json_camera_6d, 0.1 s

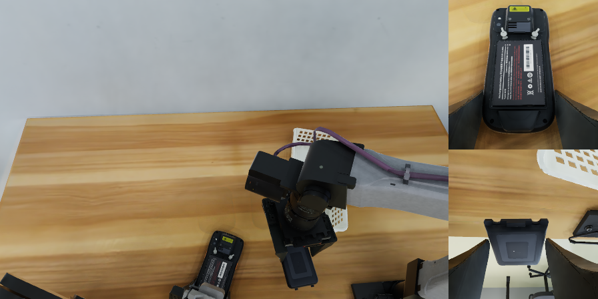R 138 194 606, -1 56 83, 98 -14 11, 60. L -28 289 652, 31 -60 74, 94 30 -15, 72. Camera 725, 4 -53 -85
{"right": {"position": [0.138, 0.194, 0.606], "rotation": [-0.176, -0.817, 0.549, 0.984, -0.140, 0.107], "gripper": 0.060}, "left": {"position": [-0.028, 0.289, 0.652], "rotation": [0.132, -0.744, -0.654, 0.942, 0.300, -0.151], "gripper": 0.072}}

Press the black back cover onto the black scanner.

{"right": {"position": [0.102, 0.159, 0.600], "rotation": [-0.059, -0.836, 0.545, 0.997, -0.022, 0.074], "gripper": 0.019}, "left": {"position": [-0.034, 0.289, 0.656], "rotation": [0.143, -0.751, -0.644, 0.945, 0.297, -0.136], "gripper": 0.030}}
